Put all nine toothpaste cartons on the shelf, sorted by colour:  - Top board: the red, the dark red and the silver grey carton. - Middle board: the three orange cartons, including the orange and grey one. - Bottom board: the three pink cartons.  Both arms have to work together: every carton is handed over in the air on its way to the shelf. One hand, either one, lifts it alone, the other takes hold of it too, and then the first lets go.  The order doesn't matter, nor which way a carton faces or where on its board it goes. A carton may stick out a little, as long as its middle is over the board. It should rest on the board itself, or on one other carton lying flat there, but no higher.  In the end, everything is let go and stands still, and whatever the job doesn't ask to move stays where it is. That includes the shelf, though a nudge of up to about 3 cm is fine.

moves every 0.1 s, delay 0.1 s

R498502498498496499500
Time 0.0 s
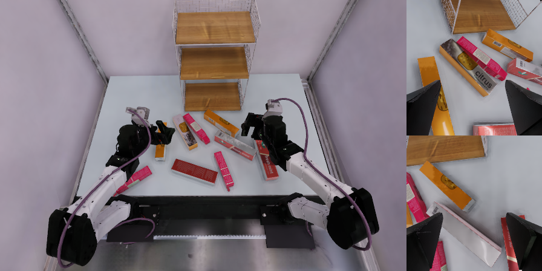C560 R545696378485542589597524506088 L454692371542527586589468467089

R495504497496491499500
R492510493492483496500
R491513491490476494500
R491516490487469489493
R488513489486463487493
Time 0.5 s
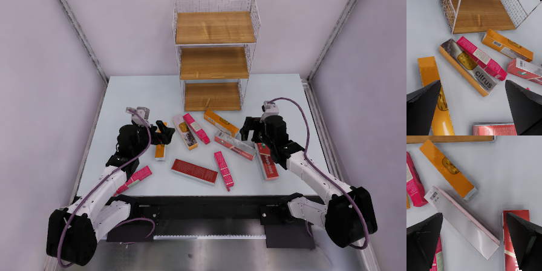C560 R544702374474551582596521518088 L454692371542527586589468467089

R487512488486459484492
R487515485486457482500
R489519482487457480493
R491522480487457478495
R493520481490460479494
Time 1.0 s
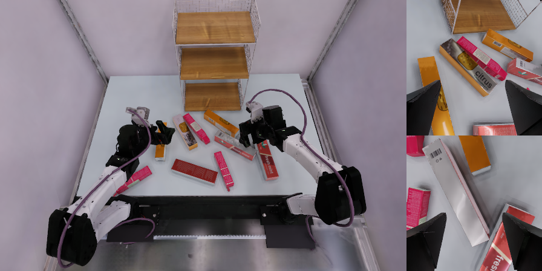C560 R540711370456573553582509556077 L454692371542527586589468467089

R493517482492463480500
R493510484494470485500
R494505488496477489500
R497499494499486494500
R498496498500492497500
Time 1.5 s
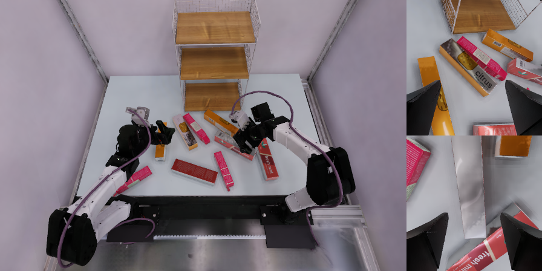C560 R539718364458586529558501582073 L454692371542527586589468467089

R498494501501496498500
R498493502
R497493503
R498493503
R498494503
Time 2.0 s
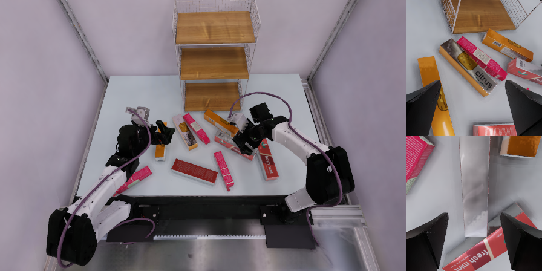C560 R538718364458587527554500584073 L454692371542527586589468467089

R499497502
hold
hold
hold
hold
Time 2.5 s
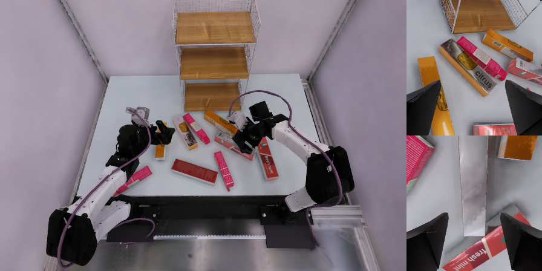C560 R538717364459587527553499585073 L454692371542527586589468467089

hold
R497505502 L505498497501504501500
R495511504 L510495494503509502500
R490523508 L521489487507519504494
R486533512 L531483480511529505494
R486536512 L541475473516538506491
R488536508 L547468469519545506495
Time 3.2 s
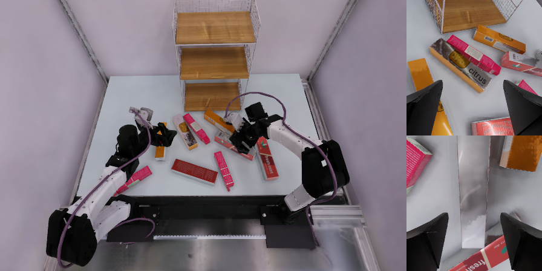C560 R535723366459588525551499586073 L458691368554526580584472453083

R491528506 L550462467523548504492
R493521506501502502500 L552457467525550501494
R495515504501502502486 L549458469525547499492
R498512501500502502486 L545460470524544497500
R499508498500502502460 L535463476521535496500
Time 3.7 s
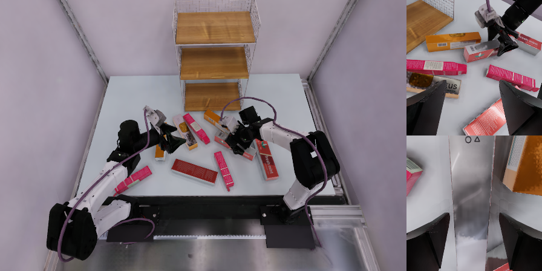C560 R532731369459587526551499586065 L474685359586517548550485415071

R501506496499502501460 L527467482518527496500
R502505494499502501460 L517473488514518497500
R502505494499502501467 L511478492511511498500
R504496493499502501469 L507482495509507498500
R506488491499502501469 L506484497507505498500
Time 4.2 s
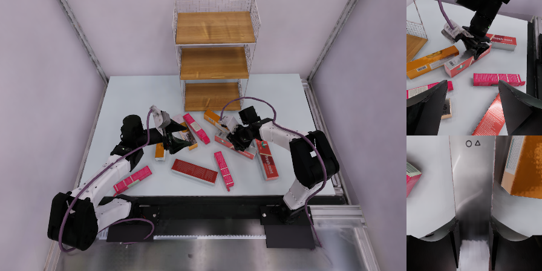C560 R531731370458587527551498586032 L481679355595510528529495404070

R511467488499502501469 L506484497507505498500
R515446485 L506486498506504499500
R514425486501500503490 L505487498505504499500
R513413490504498505490 L503491499503502499500
R502428481505490509490 L501497500
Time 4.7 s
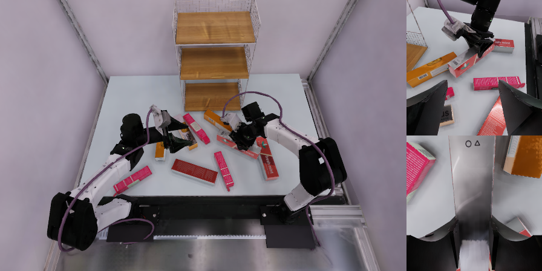C560 R534718366459588525551499586032 L482676355597507525525500403070

R491448469503482512490
R474467462502471517490 L500502500
R461473464503463522490 L500502500
R451475476505458527490 L500502500
R444474485506455530490 L500502500
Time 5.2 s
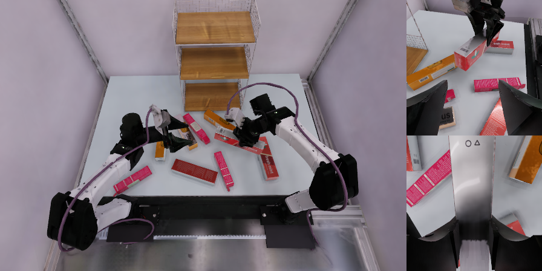C560 R530702359443580517530501595032 L482675354597507524524501403070

R445477499504457530490 L500502500
R447483508502460529490 L499502500
R459488507500468524490 L499502501
R470489503499476519490 L499502501
R482486495499485515490 L499502501
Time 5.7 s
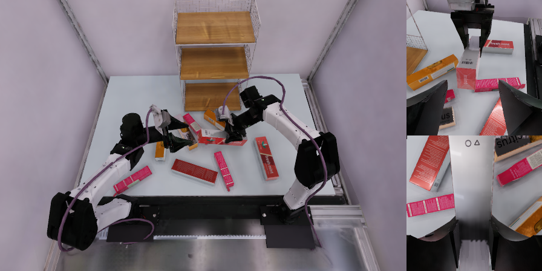C560 R514700362424564488486502599032 L482675354597507524524501403070

R489484492499491512490 L499502501
R493485490498495510490
R494486491498497508490
R494487492497498508490
R494487493497498508490
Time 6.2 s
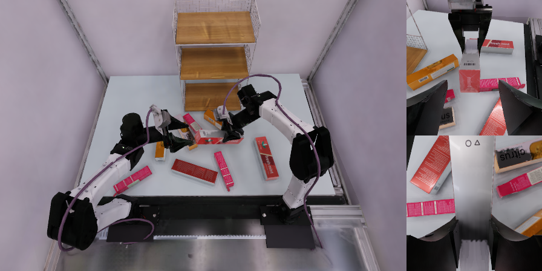C560 R512700362422560481477500597032 L482675354597507524524501403070

R495488494498498507490
R496490495499499505490
R497492497500499504490
R498494498
R500495499
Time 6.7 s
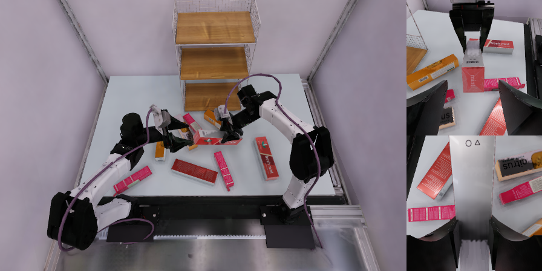C560 R510698360419555478475501597033 L482675354597507524524501403070

R500496500
R501497500
R501497500
R501498500
hold
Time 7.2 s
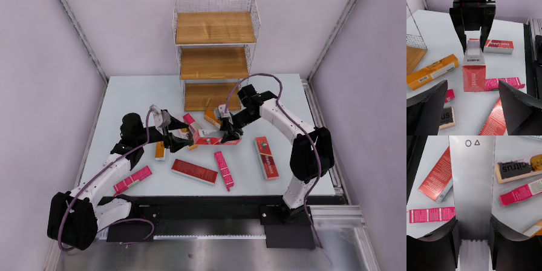C560 R510697360419554478475501597034 L482675354597507524524501403070

hold
R501502501
R501502501
R501502501
R501502501
R501502501
R501502501 L507506502501499501500
R501502501 L515511505501498501500
R501502501 L532520509
R500502501 L547525512
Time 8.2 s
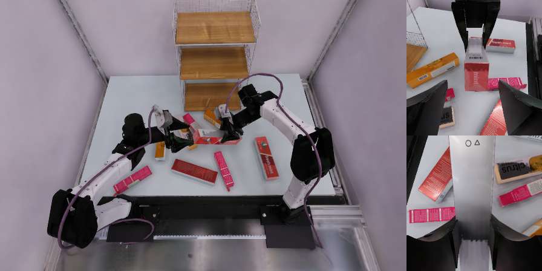C560 R510696360419554479475500597034 L484678355596508525525499403070

R500502501 L546520512503499499500
R501502501 L537510512505498498500
R501502501 L521495510507497496489
R500502501 L512486507508498495489
R500502501 L506483504507499496460
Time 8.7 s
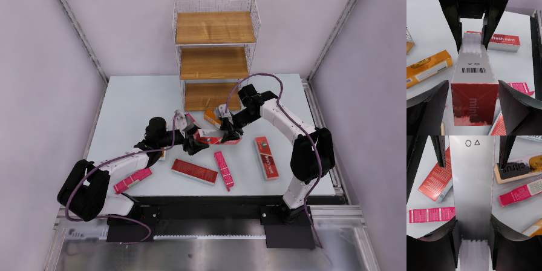C560 R510696360419554479474500597034 L498689358596512524525497403063

R501502501 L504485502506500497460
R501502501 L503488500504501498460
R501502499 L501488501504500498465
R500502499 L501487501504500498465
R501502499 L500487501504500498465
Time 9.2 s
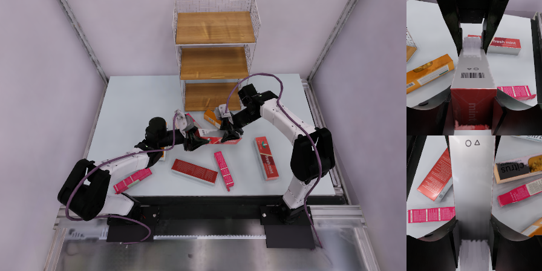C560 R510696360418554479475499597033 L498688358596511524525498403036

R500501499499500499538 L500487501504500498490
R500500500499500499538 L500487501504500498490
R500500500499500499536 L500487501504500498490
R500500500499500499505 L501485501505500497490
R506496501500500500500 L501484501506501497490
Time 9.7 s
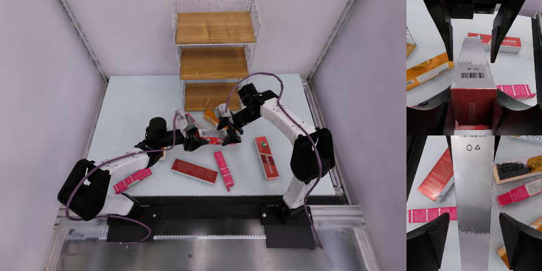C560 R510695360418554479474499597070 L498689358596512525525497403036

R511491502502500500500 L501484501506500497490
R524476506506500501500 L501485501505500497490
R535464508509500501500 L501487501505501497490
R543459506510503501500 L501491502504500498490
R546460500509505500500 L502495502
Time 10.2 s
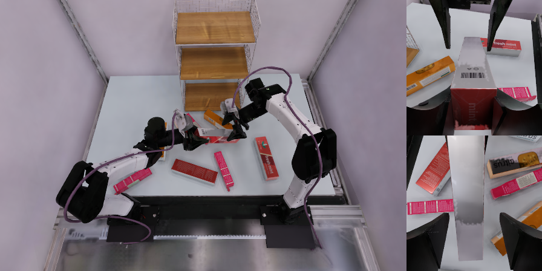C560 R516689364418554483476494597071 L498686358596509525525500403036

R547481486505513498500 L502497501
R547498479502520497500 L501498503
R551522472499531495500 L501491505501495499490
R555536474497539494500 L501484507501490498490
R553541482496542494500 L502465510502480494490
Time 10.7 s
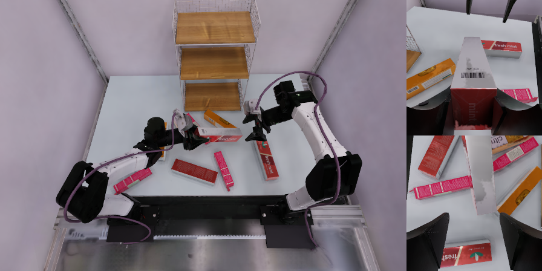C560 R535684358417556504498489599071 L498685359596508527527502404036

R549538490497541495500 L504449511503472492490
R537529499498532496500 L505434512503465489490
R528524501498525497500 L502427516503459488490
R514518511498517497500 L498428521503454489490
R504518516497513497500 L495433523502450490490
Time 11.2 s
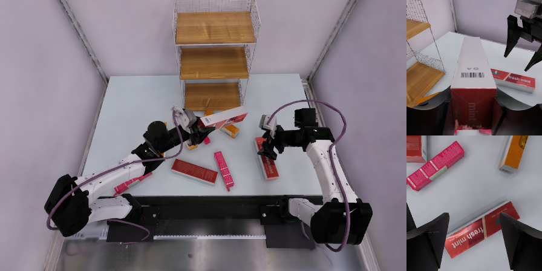C560 R549694352428560534536491593071 L503661359585492552553506415036

R492522530497512497500 L493435524503448492490
R482528540496512496500 L492435524505446494490
R471536554494514496500 L493435524507445497490
R466538565494517496500 L493433522509445499490
R463536574496519496500 L493435527510450499490
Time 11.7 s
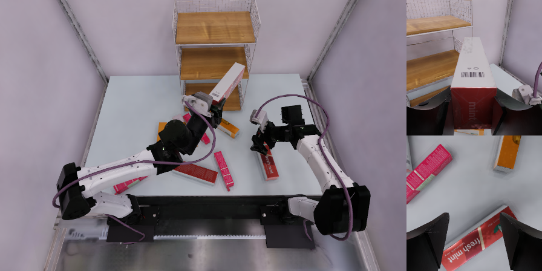C560 R543703361433566535544497590071 L508630363545474586589502454036

R462528581499520497500 L492440532510456500490
R464517580504519498500 L490461538507467501490
R466512573505518499500 L492478540505478503490
R475508556505515500500 L494496544502487506490
R481505543504512500500 L499504547501492507490
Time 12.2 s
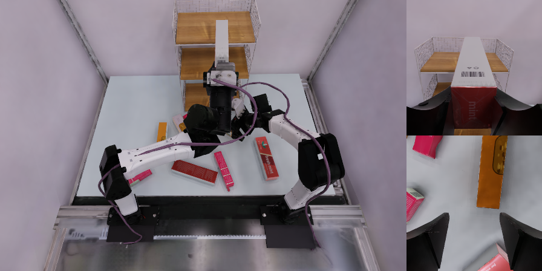C560 R528716383443573538557502582071 L507608374502461592600497496036

R490501528504508501500 L507510550500497508490
R494498519505506501500 L516515554499502510490
R496497513505504500500 L522520563498505511490
R497497511505503500500 L524522571498507511490
R497498510504503500500 L525524577497508510490
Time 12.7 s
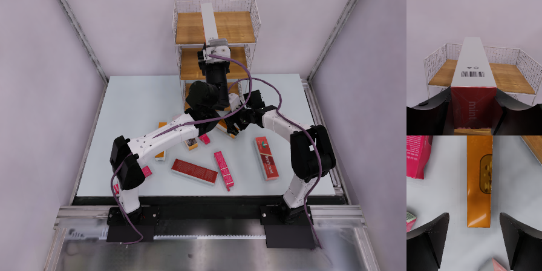C560 R525718389445573541562503578071 L501607394491459591600495508036

R496498510504502500500 L526527579497508510490
R496498509504502500500 L526530575496509510490
R497499507503501500500 L526532569496509510490
R499500505 L524536554495509509490
R500500503 L522538541495508508490
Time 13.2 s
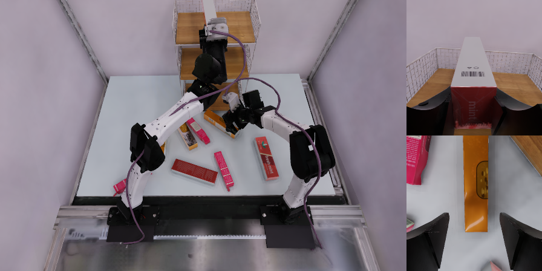C560 R524717391446572544564500577071 L501612421491458590600497508036

L520536526495507507490
L517529517496506506490
L515521511498506505490
L513518510498505504490
L513516507498505504533
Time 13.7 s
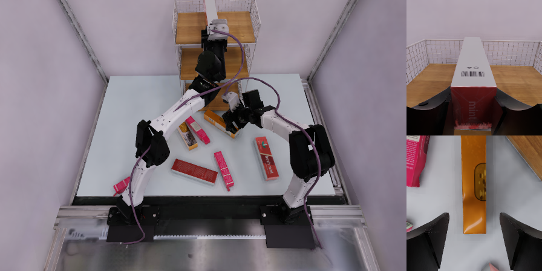C560 R524717392446571545564499577071 L503619429494460592600501506036

L514515505498505504533
L514515505497505504531
L512519507496504505500
L511521508495503505500
L511522508495503506500
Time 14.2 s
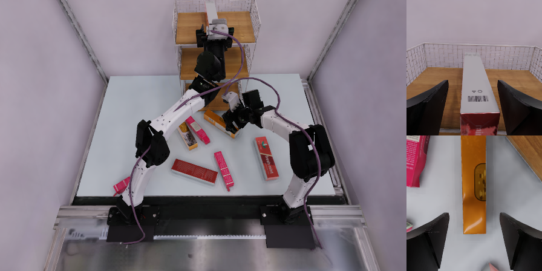C560 R524717392446571545564499577071 L503617428496457590600499504068

L511522508494503506500
L511523508494502506500
L510522507494502506500
L508520506495501505500
L505516506496500503500
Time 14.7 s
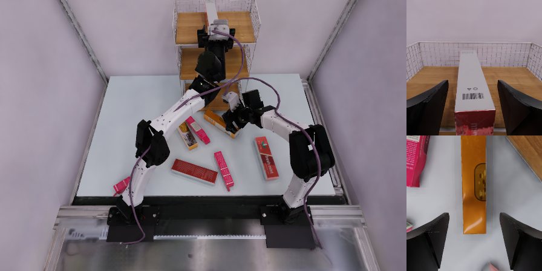C560 R524717392446571545564499577071 L505619429499459591600502502068

L503509503
L501504502
hold
L498498500
L497496499
